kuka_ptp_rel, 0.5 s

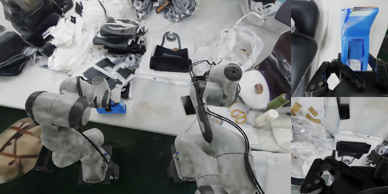R joints -5 -62 -6 -160 -2 126 -9, 351 -358 406, 47 0 -88, 0 100 0, 87. L joints 31 -3 -45 -163 -10 160 -95, 351 225 69, -2 -3 -100, -100 1 2, 66. Camera -186 -25 1231, 47 -1 -88, -2 -100 0

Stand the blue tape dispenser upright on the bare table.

L: PTP_REL {A1 0.33, A2 -0.17, A3 -0.29, A4 0.09, A5 -0.52, A6 -0.33, A7 0.20}
L: GRIP(25.6)
